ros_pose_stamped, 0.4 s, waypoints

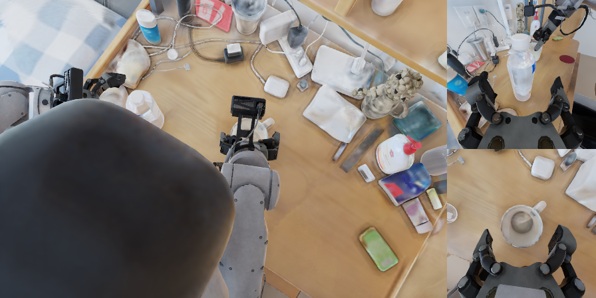R 358 -17 87, 49 24 -84, 45 -90 0, 120. L 262 240 139, 57 -81 -10, -82 -57 -1, 117. Camera 163 -72 1056, 14 9 -99, 54 -84 0
right_pose: {position: {x: 0.3583, y: -0.0166, z: 0.0874}, orientation: {x: -0.933, y: -0.220, z: -0.276, w: 0.065}}
right_gripper: {position: 0.1196}
left_pose: {position: {x: 0.2622, y: 0.2402, z: 0.1393}, orientation: {x: 0.657, y: -0.344, z: 0.596, w: 0.308}}
left_gripper: {position: 0.1166}

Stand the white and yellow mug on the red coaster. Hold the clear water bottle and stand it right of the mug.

right_pose: {position: {x: 0.3708, y: -0.0108, z: 0.0571}, orientation: {x: -0.934, y: -0.219, z: -0.275, w: 0.065}}
right_gripper: {position: 0.1206}
left_pose: {position: {x: 0.2862, y: 0.2073, z: 0.1399}, orientation: {x: 0.655, y: -0.341, z: 0.599, w: 0.309}}
left_gripper: {position: 0.1152}
